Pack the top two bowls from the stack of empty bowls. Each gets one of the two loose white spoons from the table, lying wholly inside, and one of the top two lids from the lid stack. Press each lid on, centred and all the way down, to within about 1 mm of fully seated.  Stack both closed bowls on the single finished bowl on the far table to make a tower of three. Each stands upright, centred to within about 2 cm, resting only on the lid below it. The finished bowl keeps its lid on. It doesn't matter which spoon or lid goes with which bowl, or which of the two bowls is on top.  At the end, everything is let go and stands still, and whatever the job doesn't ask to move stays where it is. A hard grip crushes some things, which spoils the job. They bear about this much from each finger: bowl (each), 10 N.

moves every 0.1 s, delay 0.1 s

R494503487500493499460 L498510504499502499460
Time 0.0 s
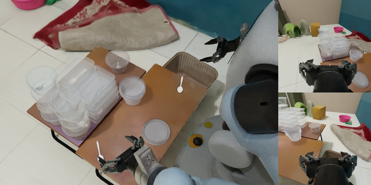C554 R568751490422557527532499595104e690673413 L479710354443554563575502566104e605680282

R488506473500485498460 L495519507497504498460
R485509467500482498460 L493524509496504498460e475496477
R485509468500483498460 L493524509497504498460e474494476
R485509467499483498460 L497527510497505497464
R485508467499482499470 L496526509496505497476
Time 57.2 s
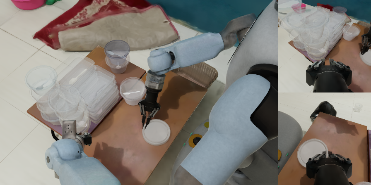C554 R505782405481582446403494525008e606698467 L450752385498576565600500502019e503658275

R500491500
R497493498
R497496498
R497496498
R497496498
R497496499
R497496499
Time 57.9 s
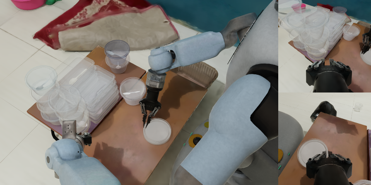C554 R506781405481582446403494525008e606698468 L450752385498576565600500502019e503658275

R498497499
R499498498
hold
hold
hold
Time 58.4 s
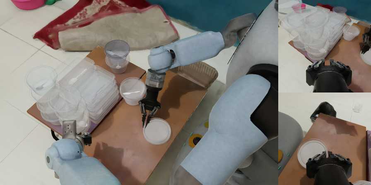C554 R505780405481582446403494525008e607697469 L450752385498576565600500502019e503658275

hold
R496481513500507500500
R491463525500513500500
R489456534500514501500
R491458533500513501500
R493467533500511500500
R492474531500509500500
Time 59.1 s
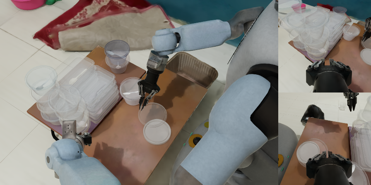C554 R500763419470582451411494544008e612694474 L450752385498576565600500502019e503658275

R490482531501508500500
R489486532501508501500e503499502
R488492532500508500500e501501499
R487497532500508500500
R485500532500507499500
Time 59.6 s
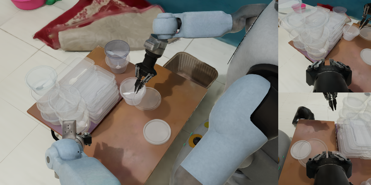C554 R495754434463582456418494557008e614693476 L450752385498576565600500502019e503658275

R483500533500507500500
R482502533500507500500
R483504532501507500500
R482505532501507500500
R483505530500507500500
